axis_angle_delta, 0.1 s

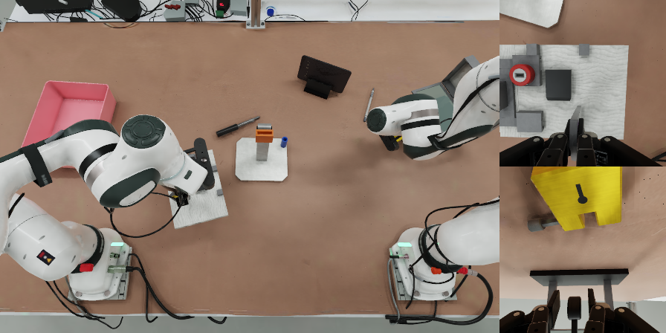R 435 -602 74, 28 -76 -58, 93 36 -1, 36. L 137 214 237, 0 1 -100, -96 -27 0, 8. Camera -96 30 1036, 36 0 -93, 0 -100 0

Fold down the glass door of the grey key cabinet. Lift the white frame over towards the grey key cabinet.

right position: -1.0 2.6 1.3; rotation: -0.28 -0.96 -0.03 0.4; gripper: 3.6
left position: -1.7 -5.0 0.6; rotation: -0.10 0.02 -1.00 9.3; gripper: 0.0
